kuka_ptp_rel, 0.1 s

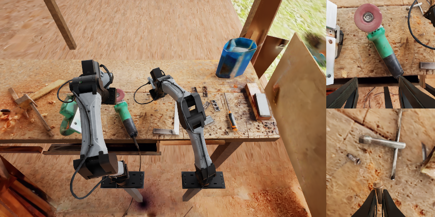R joints 26 131 109 -45 -1 -4, 480 41 60, 34 20 -92, 50 -86 0, 10. L joints 12 78 98 -84 5 11, 278 243 300, 45 1 -89, -1 -100 -1, 51. Camera -184 4 918, 56 0 -83, 0 -100 1

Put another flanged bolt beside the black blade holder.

R: PTP_REL {A1 -4.07, A2 1.52, A3 1.59, A4 -1.30, A5 -3.62, A6 -6.17}
R: GRIP(0.0)
L: GRIP(51.3)
